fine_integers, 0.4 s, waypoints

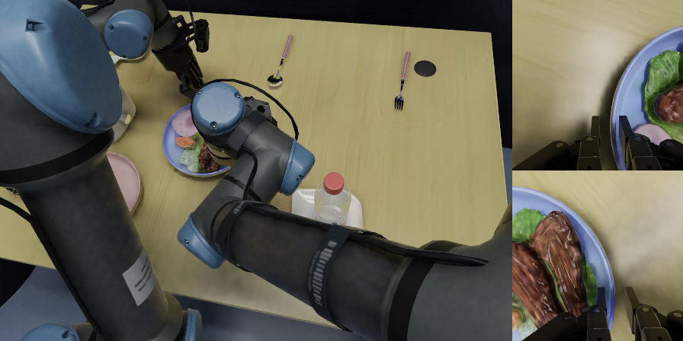R 437 193 39, 22 11 -97, -58 -79 -22, 19. L 606 307 40, -11 -33 -94, -94 -26 21, 19. Camera 74 1 760, 43 17 -89, 20 -98 -9
43728,19252,3907,-27983,9353,-2566,1923,60642,30724,3989,22527,-16576,1518,1872

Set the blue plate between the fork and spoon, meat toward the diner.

43985,19365,3525,-27967,9358,-2544,1291,60390,30502,3447,22522,-16569,1516,1291
